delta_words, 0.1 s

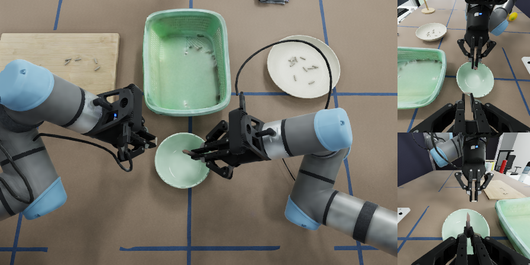R 5 717 212, -82 57 1, 1 0 100, 11. L -103 695 237, 53 85 0, 4 -3 -100, 16. Camera 796, 1 94 35, 100 -1 0

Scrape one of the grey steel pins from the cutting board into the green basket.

R right 0 close 11 L right 47 down 8 near 27 tipaway 2 cw 3 tipright 3 close 16
